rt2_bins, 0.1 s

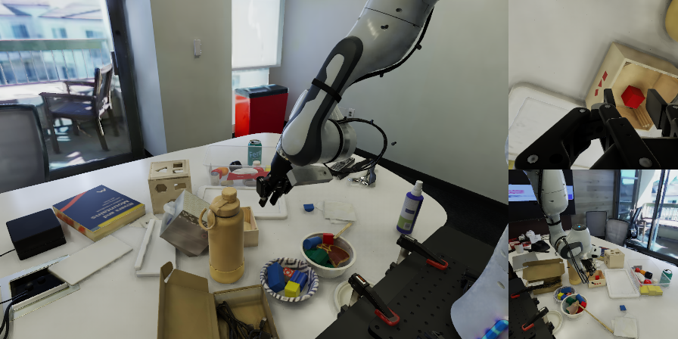R 553 4 157, 28 16 -95, 11 98 19, 37. Camera 31 519 634, 67 -59 -46, -65 -76 3

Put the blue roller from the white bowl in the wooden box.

0 124 127 129 131 130 115 149
